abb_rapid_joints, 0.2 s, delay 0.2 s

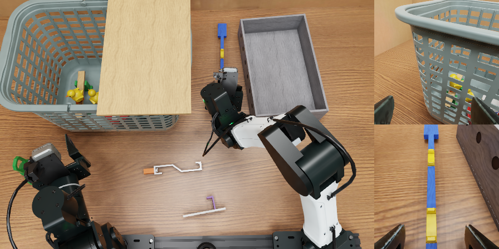R joints 35 122 57 29 34 23, 455 -50 39, 86 -8 -50, -9 -100 0, 51. L joints 26 11 14 -12 0 0, 220 352 226, 89 42 -17, 43 -90 3, 65. Camera 21 35 895, 34 3 -94, -2 -100 -4
T_ROB_R: MoveAbsJ [35.0,122.2,56.8,28.7,33.6,22.6], vmax, fine, tool0;
T_ROB_R: g_MoveTo 51.0;
T_ROB_L: MoveAbsJ [25.6,11.0,13.8,-12.0,0.4,-0.1], vmax, fine, tool0;
T_ROB_L: g_MoveTo 65.0;

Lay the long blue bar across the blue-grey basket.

T_ROB_R: MoveAbsJ [31.5,130.3,64.7,30.6,29.3,19.1], vmax, fine, tool0;
T_ROB_R: g_MoveTo 50.4;
T_ROB_L: g_MoveTo 65.5;
